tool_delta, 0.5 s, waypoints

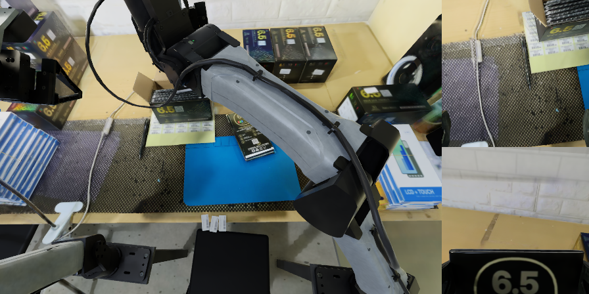R -113 233 439, -14 24 96, 99 -4 16, 91. L -324 242 252, 4 88 48, 99 1 -11, 98. Camera 547, -5 88 47, 100 5 0

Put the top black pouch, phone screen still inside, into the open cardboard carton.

R515488535493536511487 L500500500
